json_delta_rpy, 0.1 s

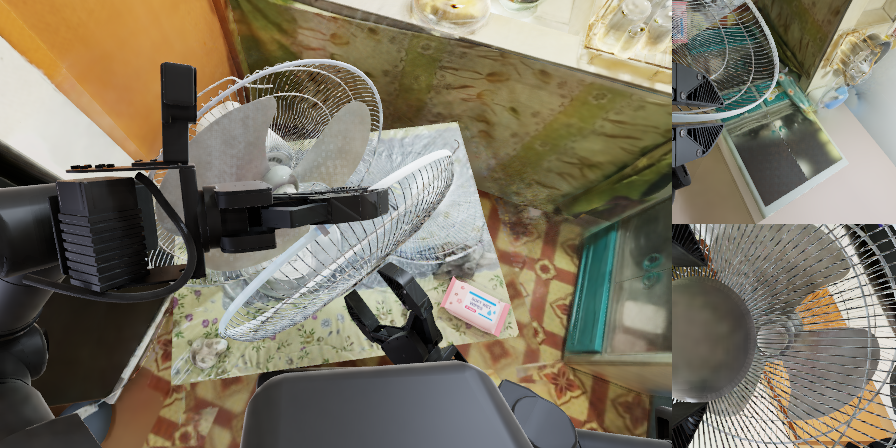R 277 -13 340, 78 62 11, 19 -40 90, 108. L 302 -15 547, 25 -93 -28, -49 -37 79, 17. Camera 143 21 898, 35 1 -94, 2 -100 0

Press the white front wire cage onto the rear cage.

{"right": {"position": {"x": 0.7, "y": 1.1, "z": -0.1}}, "left": {"grip": 0.00}}
